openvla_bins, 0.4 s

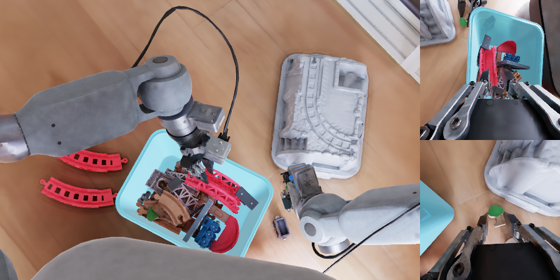R 206 121 1188, -3 -9 100, 95 -31 0, 35. L -4 80 1059, 26 59 76, -39 79 -48, 25. Camera 1203, 0 -25 -97

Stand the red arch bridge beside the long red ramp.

128 128 128 128 128 128 129 137 142 138 148 117 139 60
